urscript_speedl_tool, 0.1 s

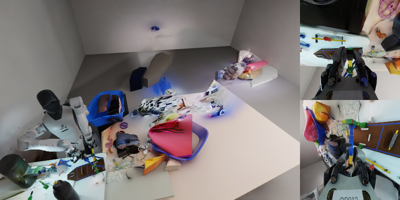R -653 1405 835, 69 72 -9, -71 64 -28, 11. L -658 1477 1016, 6 100 -8, 93 -2 37, 21. Camera 1658, 0 62 78, 100 0 0

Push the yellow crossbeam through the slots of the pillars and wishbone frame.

speedl(in_tool([0.000, 0.000, 0.000, 0.00, 0.00, 0.00]), a=5) # right
rq_move(255) # right
speedl(in_tool([-0.048, 0.001, 0.005, 0.00, 0.00, 0.00]), a=5) # left
rq_move(255) # left
